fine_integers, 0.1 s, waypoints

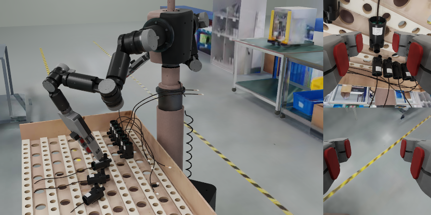R 537 -405 193, 76 1 -65, 2 -100 1, 106. L 168 524 102, -18 -41 -89, 90 -44 2, 67. Base. Camera -729 1817 896, 37 -86 -34, -92 -40 0
53662,-40451,19335,-28549,-308,-13067,10596,16813,52358,10163,24009,14972,-5528,6650,0,0,0

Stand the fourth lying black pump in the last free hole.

53624,-40505,19314,-28608,-281,-13011,10600,16880,52557,10072,24020,14800,-5475,6863,0,1,6
